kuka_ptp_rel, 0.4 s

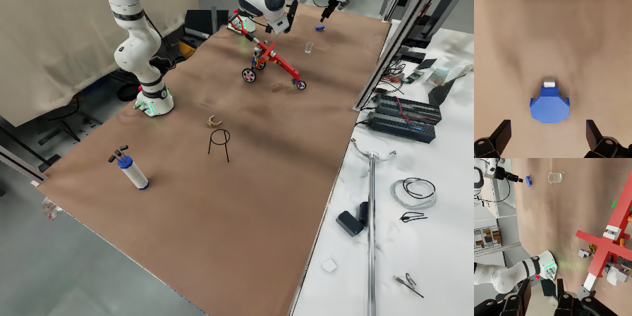R joints 9 7 20 -111 62 111 -10, 428 -42 368, -32 79 -53, 4 -55 -84, 35. L joints 15 32 9 -103 4 122 34, 533 790 76, -24 3 -97, -22 -98 2, 86. Camera 855 -1124 852, -29 49 -82, 87 49 -2

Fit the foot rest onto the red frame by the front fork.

R: GRIP(35.5)
L: PTP_REL {A1 0.22, A2 0.80, A3 -0.05, A4 -0.69, A5 0.10, A6 1.48, A7 -0.03}
L: GRIP(85.9)
